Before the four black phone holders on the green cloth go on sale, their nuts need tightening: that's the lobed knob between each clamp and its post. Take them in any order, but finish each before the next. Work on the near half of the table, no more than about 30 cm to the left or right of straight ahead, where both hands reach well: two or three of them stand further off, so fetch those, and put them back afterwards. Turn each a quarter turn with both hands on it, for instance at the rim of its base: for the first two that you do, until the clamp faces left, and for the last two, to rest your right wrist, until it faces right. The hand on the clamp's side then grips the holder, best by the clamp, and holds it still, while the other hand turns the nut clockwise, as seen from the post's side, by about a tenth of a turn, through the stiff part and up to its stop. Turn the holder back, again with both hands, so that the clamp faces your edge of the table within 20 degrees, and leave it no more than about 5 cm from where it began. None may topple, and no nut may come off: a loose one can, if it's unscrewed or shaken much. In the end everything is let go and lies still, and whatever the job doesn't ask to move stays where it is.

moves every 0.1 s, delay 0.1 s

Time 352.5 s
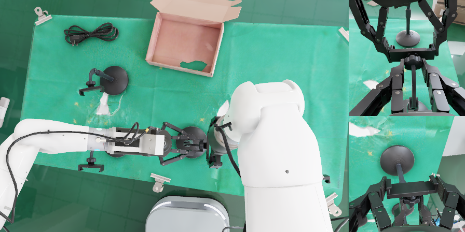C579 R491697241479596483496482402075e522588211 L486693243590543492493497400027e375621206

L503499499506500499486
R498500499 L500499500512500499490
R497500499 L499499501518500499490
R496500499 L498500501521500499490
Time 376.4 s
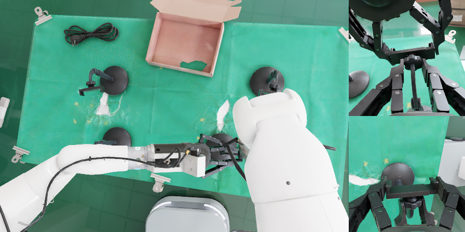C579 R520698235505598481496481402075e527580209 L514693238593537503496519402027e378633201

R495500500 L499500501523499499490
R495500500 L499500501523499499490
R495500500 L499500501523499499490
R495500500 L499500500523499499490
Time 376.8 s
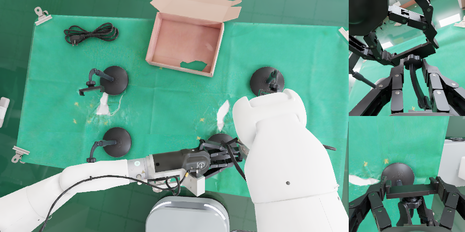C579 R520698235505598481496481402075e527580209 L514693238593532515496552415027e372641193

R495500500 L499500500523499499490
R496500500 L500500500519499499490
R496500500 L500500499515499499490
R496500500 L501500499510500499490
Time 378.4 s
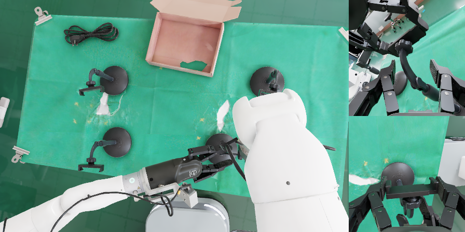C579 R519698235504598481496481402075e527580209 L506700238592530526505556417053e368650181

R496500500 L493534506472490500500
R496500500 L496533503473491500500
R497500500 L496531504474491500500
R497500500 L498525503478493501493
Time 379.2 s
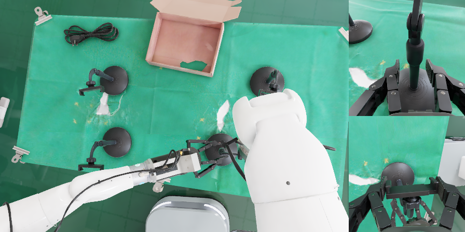C579 R519698235504598481496481402075e527580209 L503721239586546522525499403030e373644191

R496500500 L501502500499500500483
R496500500 L501500500500500500487
R497500500 L500500501500500500494
R497497499500502501490 L500497502500500500494
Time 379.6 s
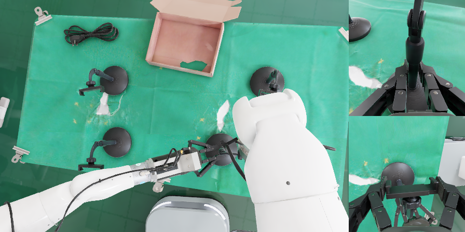C579 R519698235504598481496481402075e527579209 L503722239586546521525498403016e373643192

R497494498500504501490 L500494502500500500494
R497493495500510501490 L501493503500500500504
R497493494501515501490 L502494504500501500500
R497495492501520501490 L502496505
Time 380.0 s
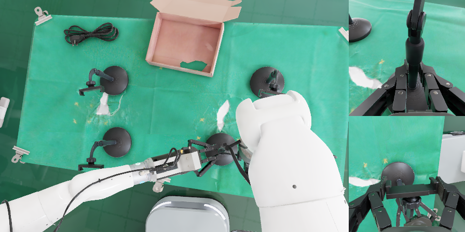C579 R519697234502598481485481403075e529578208 L503721239586547521525498403016e373642193

R497496491500524501490 L503497506500502500500
R495497491500526501490e516488490 L504498505499503501500
R494497491500527501490e517486488 L504498506
R492496493501527500490 L505497507500502500500e508498505
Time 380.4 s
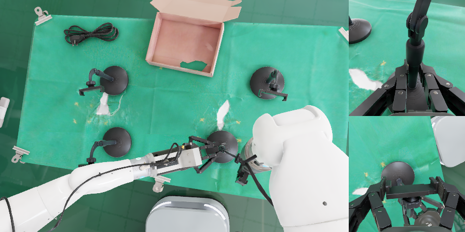C579 R516696229494598481447481417075e537574204 L504720242586548518522498402016e376640196

R491497494501527500490 L504498506500502500500
R491497495501526501490 L504497506501503501500
R490497496501527501490 L504497506
R488497498501527501490 L504497507500502500500
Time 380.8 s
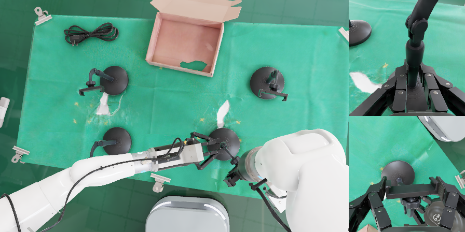C579 R511696227487598486419482445075e543569199 L505720244586549516519499402016e379639198

R487497500500526500490 L504498506500503500500
R488497502500525500490 L504497507
R488497503501523500490e508494492 L504497506500502501500
R490497503501519500490e508496493 L503498504
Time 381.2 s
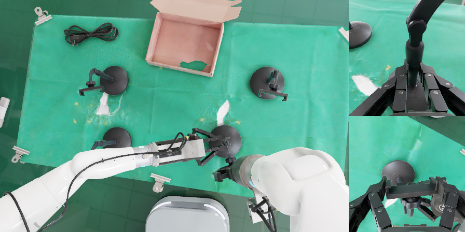C579 R506696227483598491404482480075e545566196 L506720246586550512516498401016e383638200

R492497504501514501490 L503497505
R495498503501509501490 L502498503
R497497503501506500490 L502499502500501500500
R498497502500503500490 L502499501
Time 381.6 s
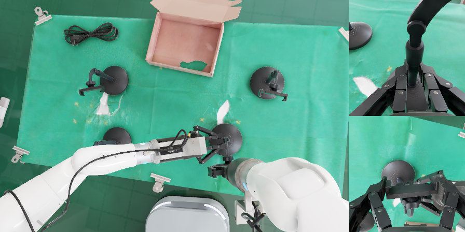C579 R503696228482598494402482495075e547565194 L506720247586550511514498401016e385637201

R499497502 L501498502
R499498501
R499498500
R499498500
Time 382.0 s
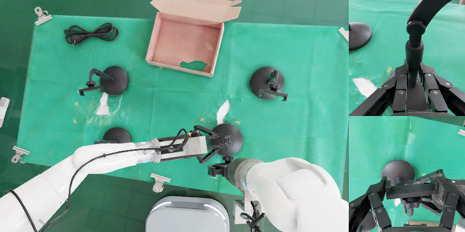C579 R504696228482598495402482496075e547564194 L507720247586550511514498401016e386636201

R499498500
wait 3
L500500500500500500526
L499500500500500500526
L491496498500500500527
R502501501 L483491497500500500514
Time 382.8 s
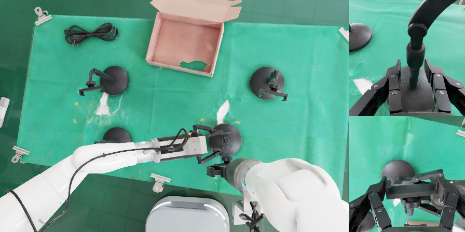C579 R503696228481598494402481495075e547564194 L506718246586550511513498401042e383636201

R505498501 L469490498500499500507
R507495500501501500490 L460491497
R515488499 L466495498
R521483498 L476499501
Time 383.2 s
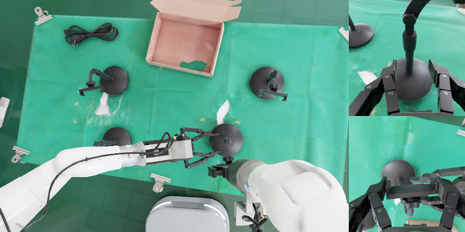C579 R505693228481598495402481495075e549564192 L495714245586549511514498401049e374633200

R535487497500500500490 L488501499
R544492495 L495502498
R553497493500500500490 L499502498
R556500493 L499502498
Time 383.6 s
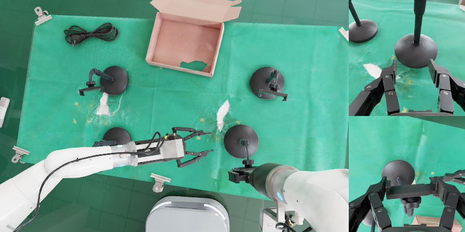C579 R522689226482598495402481492075e556564185 L492714245586549512515498401049e370632199

R557501493499500500490 L499502498
R557502491e519518486 L499502498
R554502489499500500490e516518488 L499501498
R551502489
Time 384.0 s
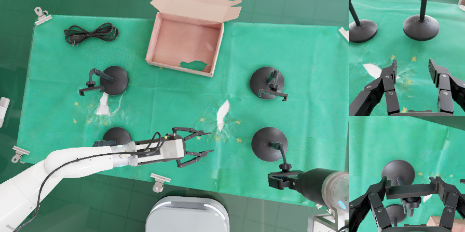C579 R542689224482598495402481490075e563569180 L492714245586549512514498401049e370632199

R541508492
R531513494499500500490
R515519495
R504522497
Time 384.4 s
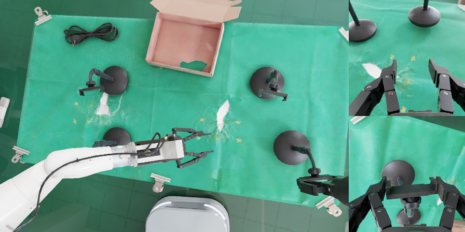C579 R558692222482598494402482489075e566574179 L492714245586550512514498401049e370632199

R499517498
R500511498
R499505499500500500526
R499502500500500500526
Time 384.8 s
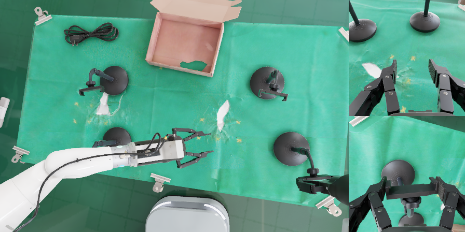C579 R558698221482598494402481489078e566578180 L492714245586550512514498401049e370632199

R500501500500500500520
R501501499500501500506
hold
R501501498
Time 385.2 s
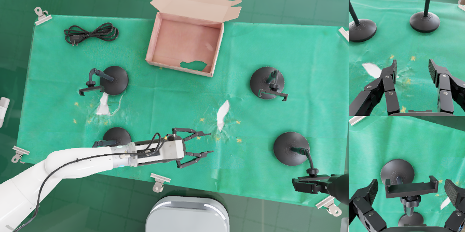C579 R558698222482598494402481490099e566578180 L492714245586550512514498401049e370632199

hold
hold
R502496500 L500500500500500500540
R503491500 L500500500500500500540
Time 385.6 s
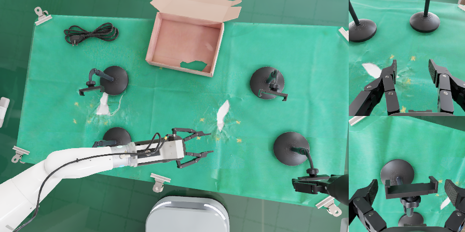C579 R558697222482598494402481490099e566577179 L492714245586550512514498401060e370632199

R504479501 L500500500500500500539
R505469501 L500500500500500500521
R505467502 L500500500500500500510
R505470502
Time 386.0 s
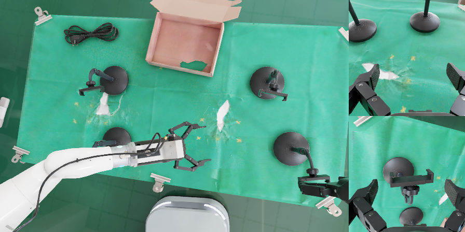C579 R560687222481598495402481491099e565574180 L492714245586550512514498401099e370632199

R503479502
R501487501
R500494500
R500498500e495495503
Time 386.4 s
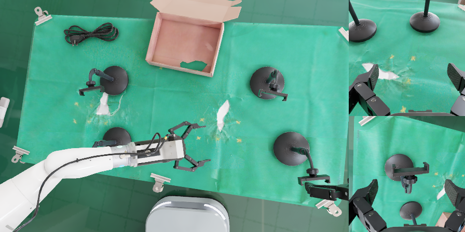C579 R561681222482598495402481491099e563571181 L492714245586550512514498401099e370632199

Re496496503
R499498503
R499499502
hold
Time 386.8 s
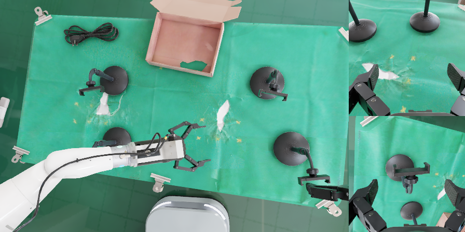C579 R562681222482598495402481491099e563570181 L492714245586550512514498401099e370632199

hold
hold
hold
hold
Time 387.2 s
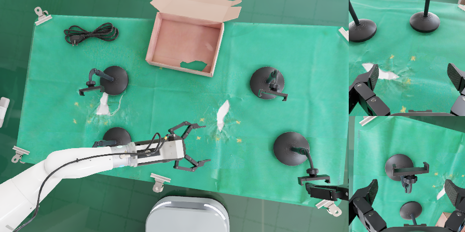C579 R561681222482598494402481490099e563570181 L492714245586550512514498401099e370632199

hold
hold
hold
hold
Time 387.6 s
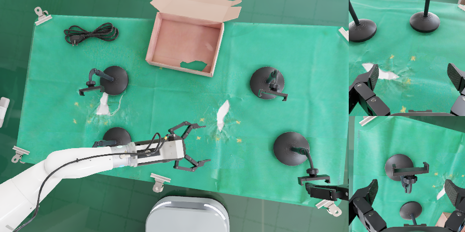C579 R561681222482598494402481490099e563570181 L492714245586550512514498401099e370632199

hold
hold
hold
hold
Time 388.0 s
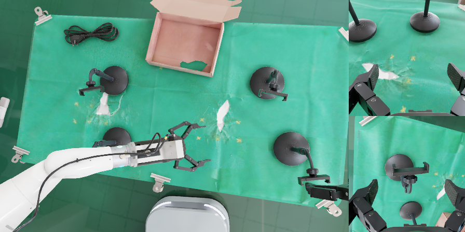C579 R561681222482598494402481490099e563570181 L492714245586550512514498401099e370632199

hold
hold
